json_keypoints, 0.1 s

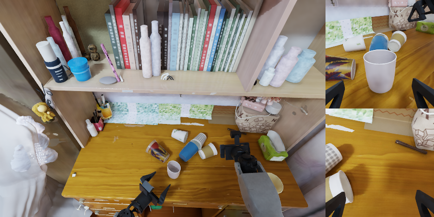R 593 -299 134, 78 -10 -61, -1 -99 15, 89. L 433 62 100, 75 -66 -8, -66 -75 0, 88. Base. Camera 155 60 872, 69 -1 -72, 0 -100 0
{"right": {"points": [498.8, -287.0, 207.6, 593.3, -245.2, 125.9, 592.2, -352.7, 142.0]}, "left": {"points": [343.3, 141.3, 109.9, 397.1, 21.8, 99.7, 468.5, 102.3, 99.9]}, "base": [0.0, 0.0, 0.000]}

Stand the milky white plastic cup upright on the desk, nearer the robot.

{"left": {"points": [343.0, 141.5, 109.0, 396.4, 21.5, 98.5, 468.6, 103.0, 98.6]}}
